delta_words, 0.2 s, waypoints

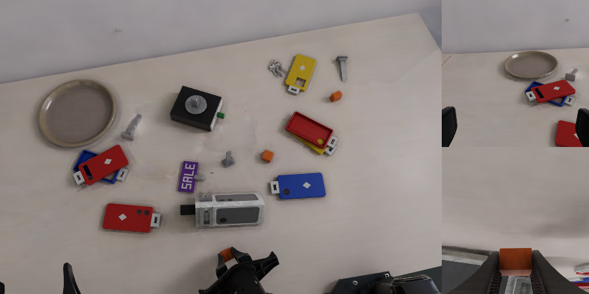R 14 728 42, -28 77 58, -90 -1 -43, 23. L -311 572 -4, -28 23 93, 96 10 27, 100. Camera 764, 0 92 38, 100 0 0

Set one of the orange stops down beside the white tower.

R right 1 down 10 tipright 1 close 23 L right 0 tipaway 0
